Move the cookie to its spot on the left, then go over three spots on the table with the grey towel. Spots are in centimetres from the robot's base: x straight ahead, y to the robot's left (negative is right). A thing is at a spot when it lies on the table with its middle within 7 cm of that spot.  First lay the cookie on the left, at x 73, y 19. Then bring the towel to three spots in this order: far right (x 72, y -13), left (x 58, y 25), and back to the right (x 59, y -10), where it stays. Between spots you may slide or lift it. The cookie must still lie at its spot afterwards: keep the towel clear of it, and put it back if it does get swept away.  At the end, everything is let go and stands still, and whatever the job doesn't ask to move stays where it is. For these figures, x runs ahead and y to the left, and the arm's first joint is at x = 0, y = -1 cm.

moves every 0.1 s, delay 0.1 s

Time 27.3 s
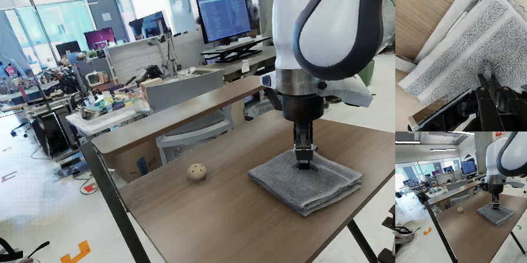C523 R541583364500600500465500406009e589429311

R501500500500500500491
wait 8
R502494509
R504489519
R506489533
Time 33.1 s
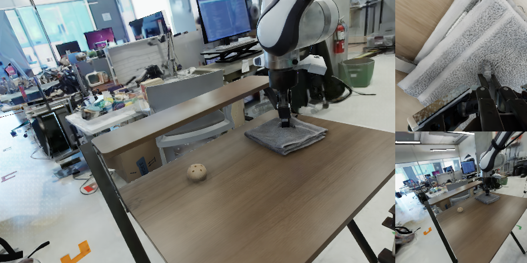C523 R547583418499600499467499406009e597454330

R494491443
R495491441
R500491454
R500491455
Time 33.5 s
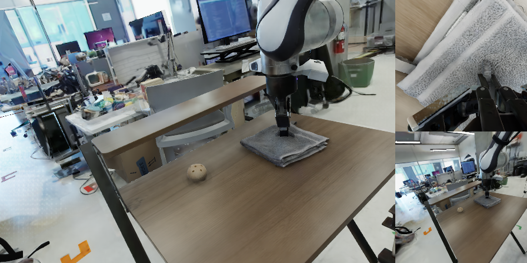C523 R542583403499600499467498406009e594446325

R499491454502503499491
R496491449502503499491
R492491445
R490491443
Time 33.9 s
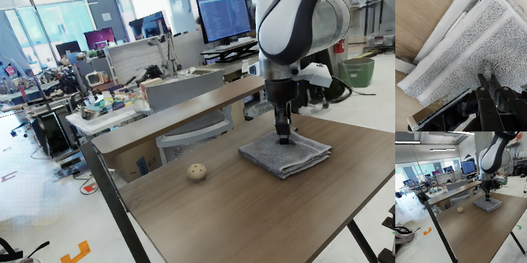C523 R539583394499600498467498406009e592441322

R489491444
R488491446
R488491448502502499491
R488491450502502499491
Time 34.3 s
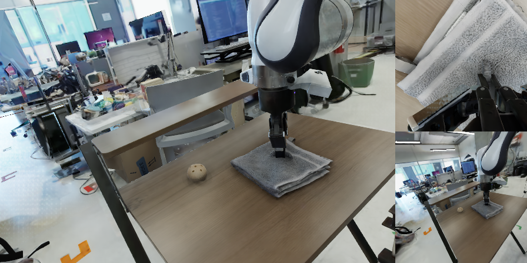C523 R532583378499600498467498406009e588436316

R486491452503502499491
R483492453503502499491
R482492454503502499491
R480492457503502499491
